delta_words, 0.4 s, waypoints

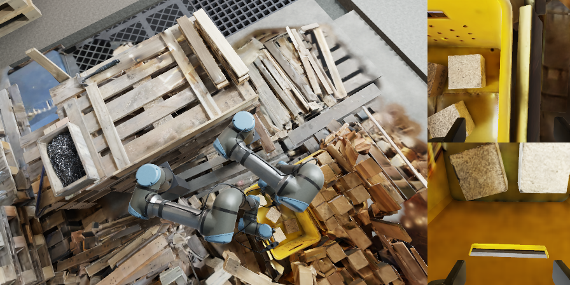R 261 1715 129, -11 96 27, -91 1 -41, 88. L 215 1653 -203, 11 97 -23, -89 0 -45, 88. Camera 1306, -8 96 27, 100 8 0

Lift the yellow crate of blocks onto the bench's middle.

R left 1 down 22 away 3 tipaway 0 L right 0 tipaway 0
